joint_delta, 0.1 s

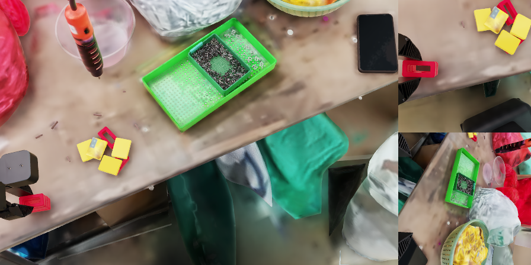R joints 36 -25 -77 -152 -27 71 71, 263 -438 234, 75 32 -58, 38 -93 -1, 94. L joints -78 45 -86 -76 5 5 -79, 517 220 53, -10 -22 -97, -91 41 0, 23. Camera 172 54 986, 28 -19 -94, -55 -84 0

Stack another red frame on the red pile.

L501500500501500499501513
